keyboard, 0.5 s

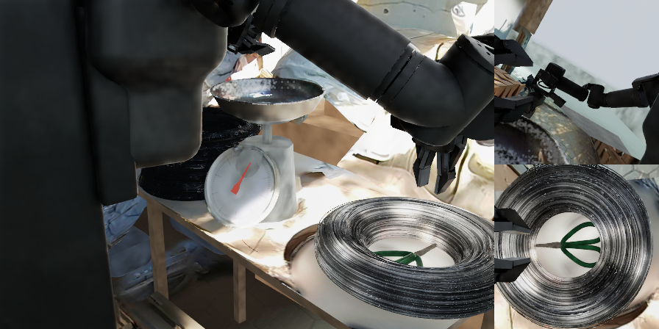R 354 380 861, -1 100 1, -59 -1 81, 31. L 55 136 1100, 61 0 -80, -40 86 -30, 41. Camera 540, 0 37 93, 100 0 0

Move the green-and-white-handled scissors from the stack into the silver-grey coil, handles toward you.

R> r1
